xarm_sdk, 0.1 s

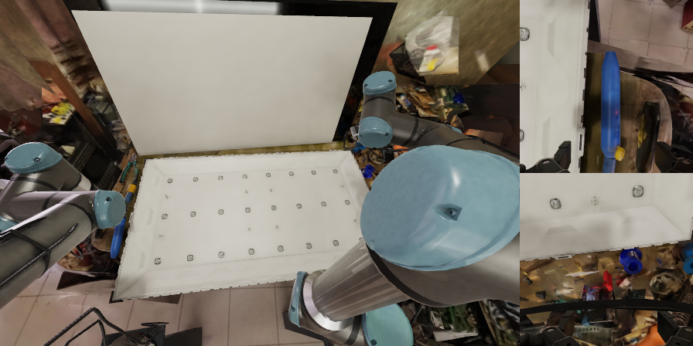R 481 -558 202, -9 -52 -85, 99 -17 0, 88. L 399 401 80, 0 0 -100, -2 100 0, 87. Camera 69 2 751, 55 -14 -82, -15 -99 7
right.set_servo_cartesian([481.4, -558.3, 202.2, -179.8, 32.0, 80.2])
right.set_gripper_position(850)
left.set_servo_cartesian([398.8, 400.9, 80.1, -179.9, -0.1, -178.8])
left.set_gripper_position(849)

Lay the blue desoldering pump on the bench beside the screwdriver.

right.set_servo_cartesian([481.5, -558.3, 202.0, -179.8, 32.0, 80.2])
left.set_servo_cartesian([401.5, 400.6, 90.9, -179.9, 0.1, -178.8])
left.set_gripper_position(850)
